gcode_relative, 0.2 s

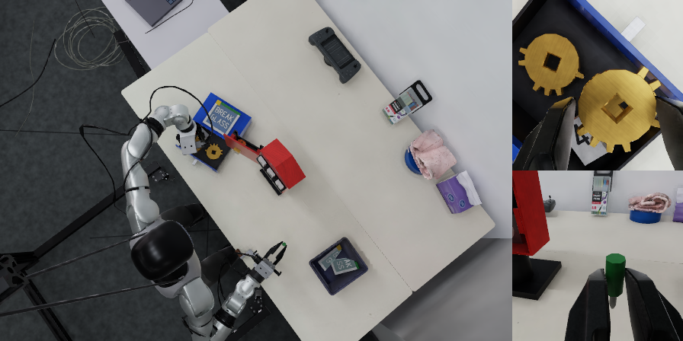R 274 -177 143, 98 21 -1, 21 -98 -1, 11. L 243 270 76, -12 -35 -93, -90 43 -5, 50. Camera 229 -99 1504, 9 12 -99, 80 -60 0

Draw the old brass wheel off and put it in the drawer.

T1 G91 G1 X0.0 Y0.0 Z0.0 A0.0 B0.0 C0.0 S0.0
T2 G91 G1 X-1.6 Y4.8 Z-2.4 A0.9 B1.0 C0.0 S35.3
